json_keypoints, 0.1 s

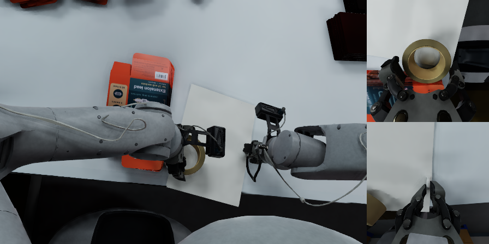R 312 -225 24, 17 -2 -99, -13 -99 0, 8. L 276 -25 49, 0 -53 -84, -100 -1 0, 112. Camera 132 226 874, 26 -27 -93, 7 -95 30
{"right": {"points": [291.9, -222.4, 142.3, 314.3, -211.0, 24.1, 310.6, -239.1, 24.1]}, "left": {"points": [275.9, 38.9, 150.1, 210.5, -26.1, 49.0, 342.2, -24.3, 48.5]}}

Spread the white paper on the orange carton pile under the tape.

{"right": {"points": [291.9, -222.4, 142.3, 313.7, -215.1, 24.1, 311.2, -234.9, 24.1]}, "left": {"points": [276.5, 44.4, 148.1, 225.3, -19.1, 45.9, 329.2, -17.5, 45.7]}}
